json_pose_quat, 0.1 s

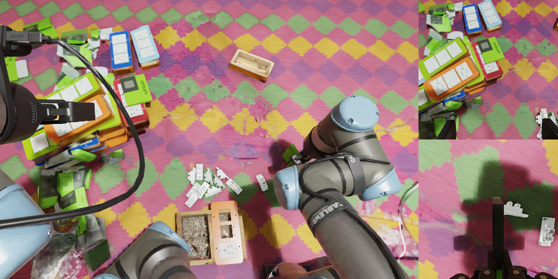R 360 -276 137, 0 0 -100, -45 89 0, 9. L 329 255 491, 50 2 -87, 2 -100 -2, 87. Camera 117 1 874, 39 1 -92, 1 -100 0
{"right": {"position": [0.360, -0.276, 0.137], "rotation": [0.001, 0.234, -0.972, -0.001], "gripper": 0.009}, "left": {"position": [0.329, 0.255, 0.491], "rotation": [0.011, -0.966, -0.007, -0.257], "gripper": 0.087}}

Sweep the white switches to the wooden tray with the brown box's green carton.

{"right": {"position": [0.360, -0.293, 0.138], "rotation": [-0.001, 0.221, -0.975, 0.000], "gripper": 0.000}}
